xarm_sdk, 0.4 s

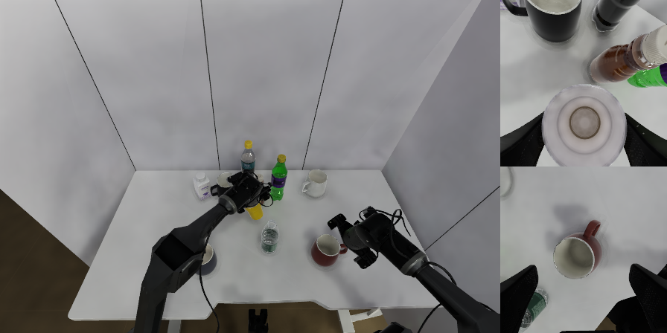R 243 -252 170, 34 -8 -94, -82 -51 -26, 99. L 425 26 130, 40 -7 -91, 37 -90 23, 71. Camera -96 57 845, 70 -3 -71, -3 -100 1
right.set_servo_cartesian([242.8, -251.5, 169.6, -164.7, -14.2, -62.0])
right.set_gripper_position(847)
left.set_servo_cartesian([425.3, 25.6, 130.3, 165.7, -19.7, 27.3])
left.set_gripper_position(608)

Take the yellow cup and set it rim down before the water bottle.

right.set_servo_cartesian([242.5, -251.5, 169.4, -164.7, -14.2, -61.9])
right.set_gripper_position(850)
left.set_servo_cartesian([413.6, 10.0, 150.9, 156.5, -2.6, 35.7])
left.set_gripper_position(592)
